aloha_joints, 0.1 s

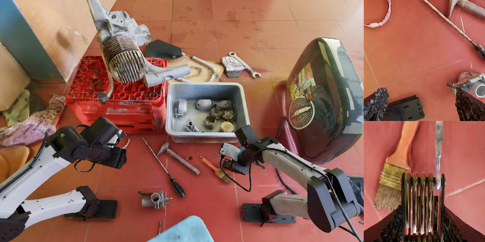R joints 27 72 37 -44 -11 -39, 183 -224 53, 9 25 -96, 91 -40 -2, 40. L joints -42 57 64 -80 -1 -28, 139 232 207, 23 -18 -96, -26 -96 11, 71. Camera -169 -14 946, 54 1 -84, 2 -100 0
[-0.732, 0.988, 1.114, -1.396, -0.023, -0.487, 0.75, 0.463, 1.253, 0.644, -0.763, -0.193, -0.685, 0.43]

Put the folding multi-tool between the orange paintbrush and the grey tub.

[-0.916, 1.208, 1.132, -1.399, 0.139, -0.838, 0.71, 0.398, 1.314, 0.653, -0.684, -0.256, -0.830, 0.00]
